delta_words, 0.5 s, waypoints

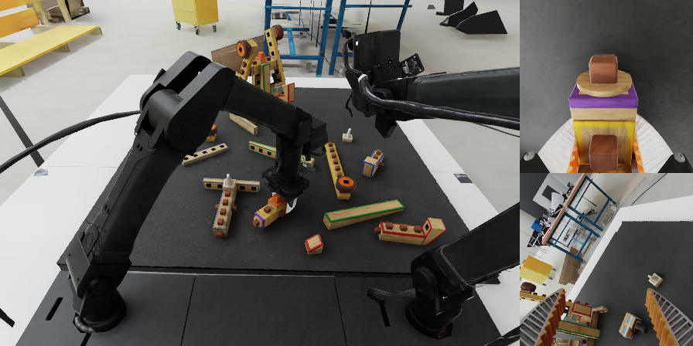R 256 252 616, 37 25 89, 50 75 -42, 63. L 63 523 502, -1 100 1, 68 1 -74, 31. Camera 557, 0 64 77, 100 -1 0

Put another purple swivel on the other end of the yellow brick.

R tipaway 0 open 1 L down 16 near 2 tipnear 1 close 12
